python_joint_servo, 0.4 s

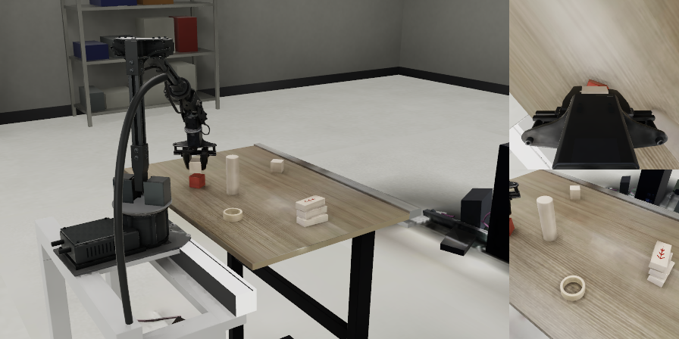R joints 40 2 34 6 38 -16, 227 201 56, 17 21 -96, 78 -63 0, 28. Camera -418 -984 491, 54 78 -32, 82 -57 0
arm.servo_j([0.696, 0.039, 0.594, 0.101, 0.670, -0.272])
arm.gripper.move(0.028)

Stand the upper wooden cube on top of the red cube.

arm.servo_j([0.703, 0.070, 0.606, 0.090, 0.640, -0.253])
arm.gripper.move(0.000)
